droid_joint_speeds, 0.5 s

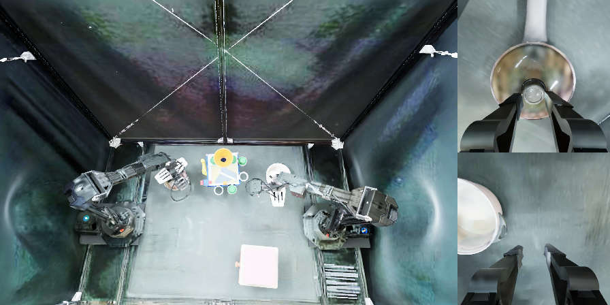R joints -27 -11 37 1 63 -27, 120 -231 106, 0 0 -100, -100 1 0, 25. L joints 42 2 32 1 57 91, 217 238 63, -1 0 -100, 64 -77 -1, 25. Camera -188 -37 1241, 41 1 -91, 1 -100 -1

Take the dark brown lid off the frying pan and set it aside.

[0.00, 0.00, 0.00, 0.00, 0.00, 0.00, 0.55, -0.04, -0.13, -0.06, -0.01, 0.18, -0.07, 1.00]
